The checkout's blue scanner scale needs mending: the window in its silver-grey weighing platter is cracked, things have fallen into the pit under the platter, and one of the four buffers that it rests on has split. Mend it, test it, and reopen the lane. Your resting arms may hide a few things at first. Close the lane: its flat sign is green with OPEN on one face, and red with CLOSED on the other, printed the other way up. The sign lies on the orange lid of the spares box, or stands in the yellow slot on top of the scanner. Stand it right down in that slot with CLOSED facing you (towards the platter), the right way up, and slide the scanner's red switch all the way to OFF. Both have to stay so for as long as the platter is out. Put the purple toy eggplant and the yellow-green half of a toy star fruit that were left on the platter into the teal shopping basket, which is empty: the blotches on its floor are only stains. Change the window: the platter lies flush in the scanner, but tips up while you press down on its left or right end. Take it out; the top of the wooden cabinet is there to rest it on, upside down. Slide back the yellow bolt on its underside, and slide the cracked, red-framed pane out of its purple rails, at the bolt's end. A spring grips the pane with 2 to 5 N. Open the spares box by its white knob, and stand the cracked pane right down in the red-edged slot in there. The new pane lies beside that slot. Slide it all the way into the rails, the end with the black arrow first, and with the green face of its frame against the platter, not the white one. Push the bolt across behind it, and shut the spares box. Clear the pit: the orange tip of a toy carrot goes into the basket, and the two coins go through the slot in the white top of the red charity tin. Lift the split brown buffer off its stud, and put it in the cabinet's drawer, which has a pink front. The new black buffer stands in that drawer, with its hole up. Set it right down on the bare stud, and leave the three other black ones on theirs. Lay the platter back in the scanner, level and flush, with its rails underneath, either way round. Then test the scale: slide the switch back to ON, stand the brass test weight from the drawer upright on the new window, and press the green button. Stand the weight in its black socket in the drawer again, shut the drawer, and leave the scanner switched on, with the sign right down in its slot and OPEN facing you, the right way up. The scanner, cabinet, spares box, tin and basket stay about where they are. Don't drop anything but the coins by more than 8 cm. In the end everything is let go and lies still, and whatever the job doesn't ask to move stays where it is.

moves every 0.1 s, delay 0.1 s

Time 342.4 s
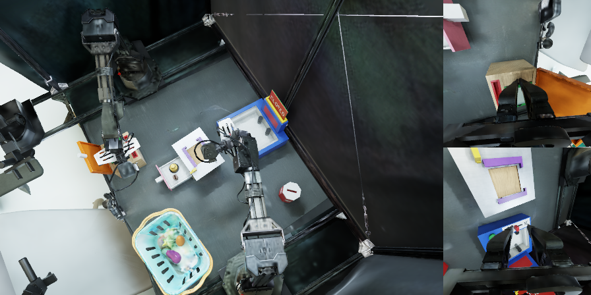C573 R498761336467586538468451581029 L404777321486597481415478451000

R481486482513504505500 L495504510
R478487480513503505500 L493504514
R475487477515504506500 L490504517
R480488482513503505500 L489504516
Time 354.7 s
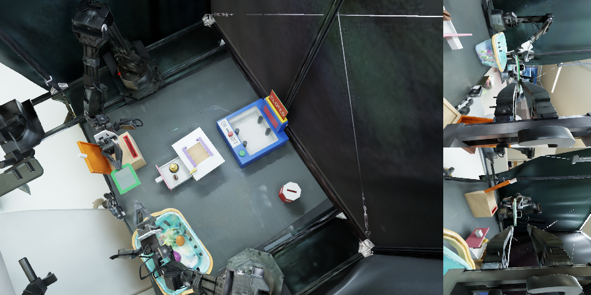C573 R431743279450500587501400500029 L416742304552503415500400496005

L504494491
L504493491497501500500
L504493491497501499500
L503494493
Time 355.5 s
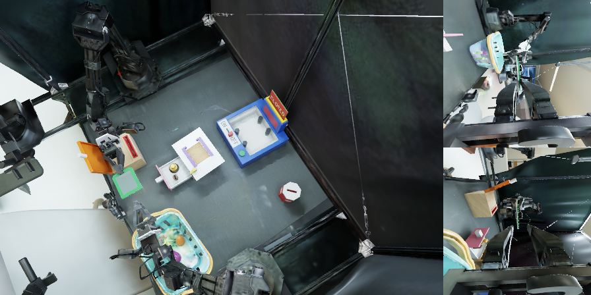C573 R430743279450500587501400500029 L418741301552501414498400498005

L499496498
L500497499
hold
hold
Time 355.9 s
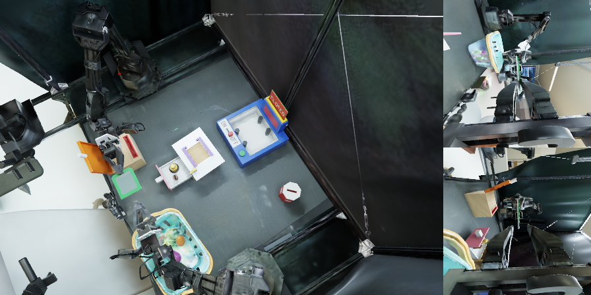C573 R430743279450500587501400500029 L418740301552500414499400499005

hold
R498501503
R497501505
R494502512501500500500
R493503515
R494503515501501500500
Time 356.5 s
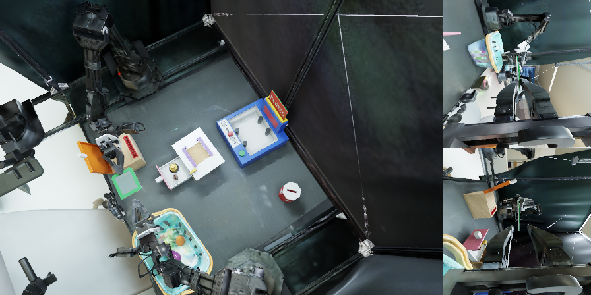C573 R429743282450499586500400499029 L418740301552500414499400499005

R494502512
R494501509
R495501509
R496500509
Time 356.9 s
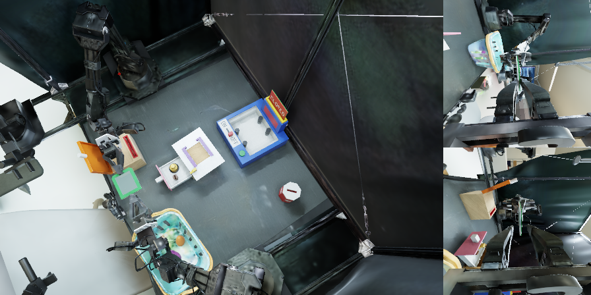C573 R426744286450499587500400498029 L418740301552500414499400499005

R497500507
R498499506
R497500506
R498500505
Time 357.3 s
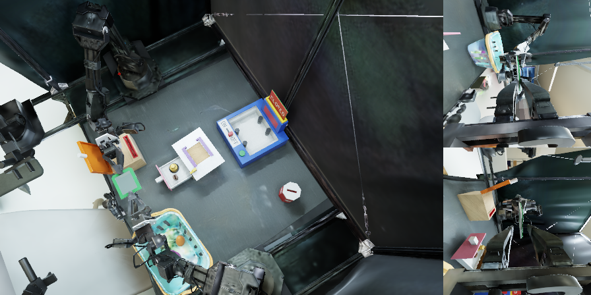C573 R425744288450499587500400498029 L418740301552500414499400499005

R500500503
hold
hold
R500499502500500501494
R500499502500500501494
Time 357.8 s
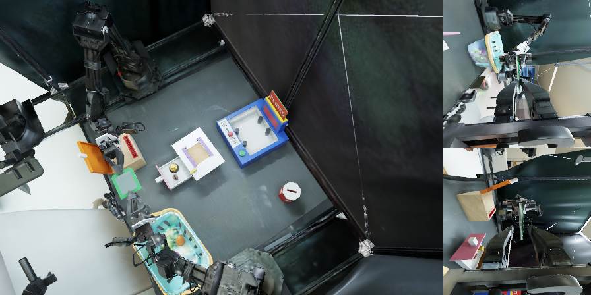C573 R425744288450499587500400498028 L418740301552500414499400499005

R501500501500500501488
R501500501500500500488
R500501500500500500489
R500501500500500500491
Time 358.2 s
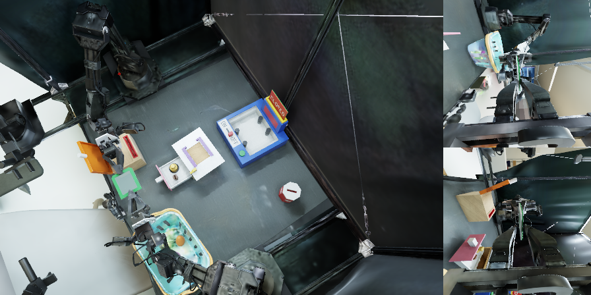C573 R425744289450498587501400498012 L418740301552500414499400500005

R500501500500500500493
R500501500500500500495
hold
hold
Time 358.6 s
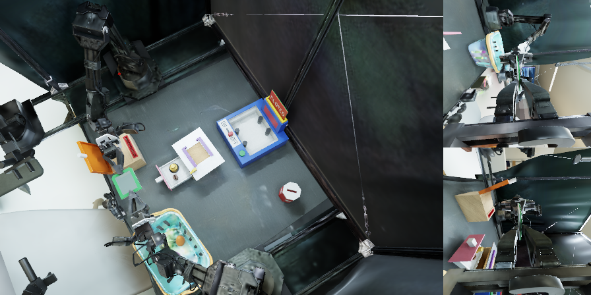C573 R425743289450498587501400498005 L418740301552500414499400499005

hold
R501502500499500500504
R501502500
R501502500
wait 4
L500500500500500500525
L500499500500500500525
L500501500501500501517
R501498500 L500503500
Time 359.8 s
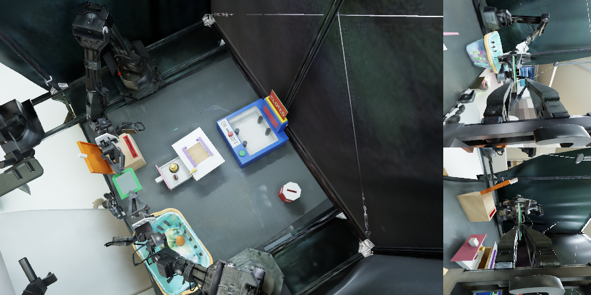C573 R425744289450499587501400499005 L418739301552499414498400500029

L500503500
L500502500
hold
L499500503
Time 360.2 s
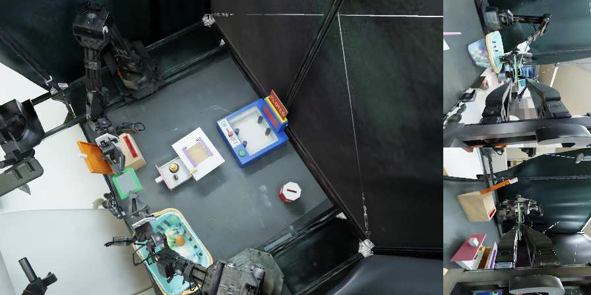C573 R425744289450499587501400499005 L418740301552500414499400499030

L497500505
L490501516
L483502526
R507500500 L480501529500505504500
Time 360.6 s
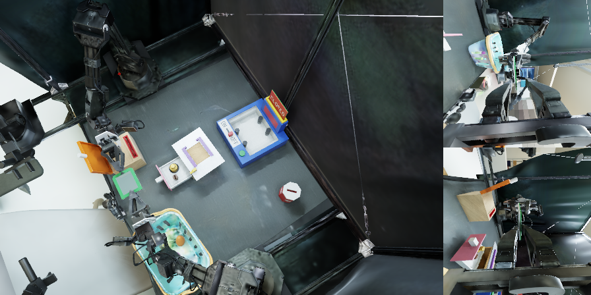C573 R425744289450499587501400499005 L416739305552500415500400500030

R513499501 L481500527501508507500
R527497504 L489499517501510511500
R537496506 L491500509502512514500
R533495506 L495503504502509511500
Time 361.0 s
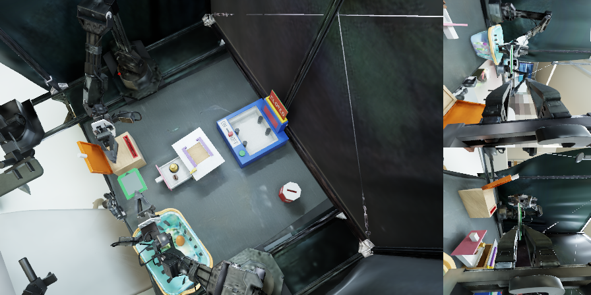C573 R433745289450499586500400499005 L410736311541505409512401500030

R534497505 L497502502503509511500
R536497503 L496502502503510512500
R531498504 L496502502503508510500
R525499503 L494502503505509511500
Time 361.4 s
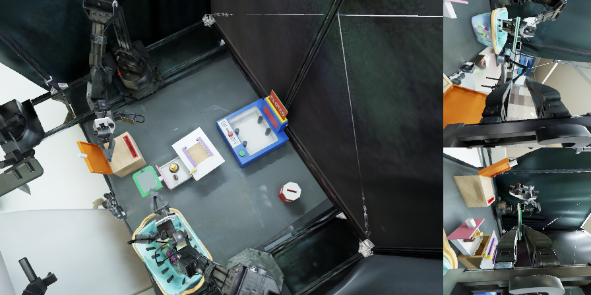C573 R443744290450498587501400499005 L409734311531510406524403498030

R520500502 L490502503506512514500
R513500501494500511500 L489500502508513516500
R507500501487501521500 L489500502510512516500
R502500500479500536500 L486498501511512515500
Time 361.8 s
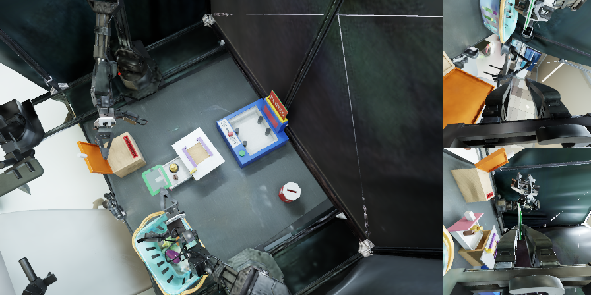C573 R449744291450498587513401505005 L405733312513522403541410485030

R500500500473499546500 L485497501513511515500
R500500500471499550500 L486498501514510514506
R501500501470500551500 L485498501515510515506
R501500501470500551500 L485499501517509514500
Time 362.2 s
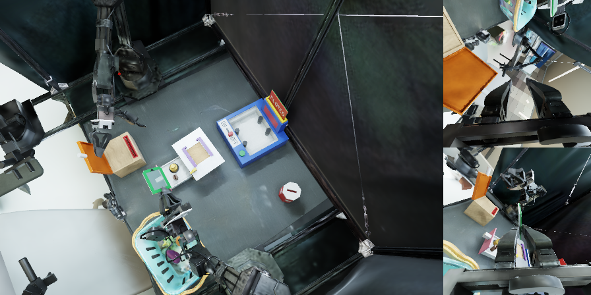C573 R448743290450498587566435537005 L399732313494537407552422465035

R502500501470500551500 L485498501518508513500
R502500501470499551500 L487500501519509508500
R502501501470499551500 L487502501520509507500
R502501501470499550500 L487503501521507505500
